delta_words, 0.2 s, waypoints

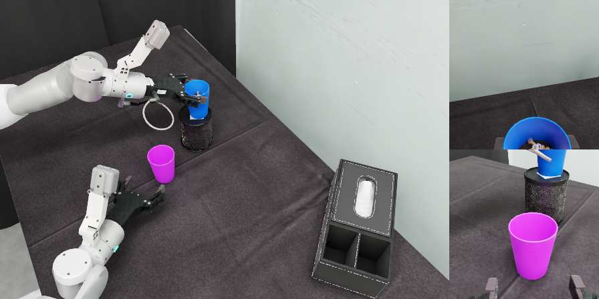R -179 706 500, 30 25 92, 95 0 -31, 72. L -65 603 704, 84 42 36, 39 1 -92, 59. Camera 773, 0 76 65, 100 0 0

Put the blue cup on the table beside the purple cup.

R right 0 tipaway 0 L up 13 tipaway 0 close 15
